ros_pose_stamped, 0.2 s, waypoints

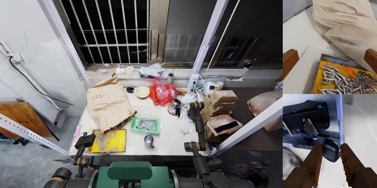R 578 -509 75, 17 -1 -99, -98 -9 -16, 18. L 428 431 100, 93 1 -38, 12 -96 27, 72. Camera -41 -54 1179, 64 2 -76, 0 -100 -3
right_pose: {position: {x: 0.5779, y: -0.5088, z: 0.0747}, orientation: {x: -0.737, y: 0.671, z: -0.065, w: 0.052}}
right_gripper: {position: 0.0181}
left_pose: {position: {x: 0.4280, y: 0.4312, z: 0.1003}, orientation: {x: 0.820, y: 0.127, z: 0.553, w: 0.077}}
left_gripper: {position: 0.0719}

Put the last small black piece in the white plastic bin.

right_pose: {position: {x: 0.6230, y: -0.5167, z: 0.0732}, orientation: {x: -0.737, y: 0.670, z: -0.067, w: 0.052}}
right_gripper: {position: 0.0000}
left_pose: {position: {x: 0.4289, y: 0.4299, z: 0.1023}, orientation: {x: 0.819, y: 0.127, z: 0.554, w: 0.077}}
